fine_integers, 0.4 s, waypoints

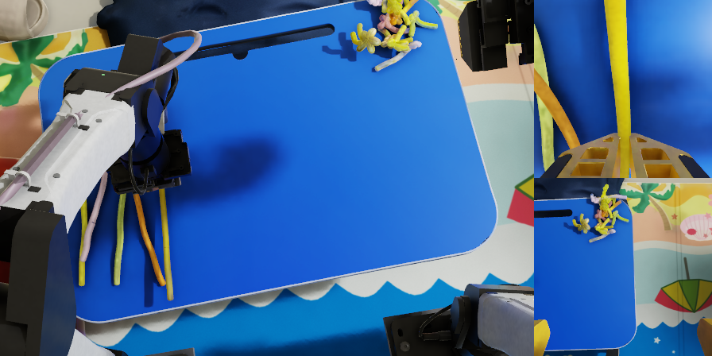R 269 -271 303, 47 -1 -88, 0 -100 1, 94. L 264 139 26, -6 2 -100, 4 -100 -2, 4. Camera 5 2 847, 28 -1 -96, -15 -99 -4
26923,-27147,30308,30431,105,7516,9400,26413,13937,2591,-31221,-611,865,372

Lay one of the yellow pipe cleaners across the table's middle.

26929,-27146,30315,30430,104,7522,9400,26871,12475,6354,-31396,-578,203,0
